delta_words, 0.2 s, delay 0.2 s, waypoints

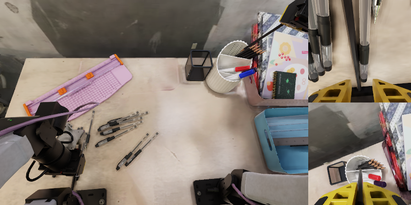R 325 262 326, -2 78 62, 94 23 -26, 6. L -227 533 7, 1 97 -24, 100 -2 -3, 23. Camera 571, 3 92 39, 100 -3 0

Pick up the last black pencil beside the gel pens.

R up 8 away 12 tipaway 3 ccw 2 close 6 L left 12 down 4 near 28 tipnear 8 tipleft 1 open 1
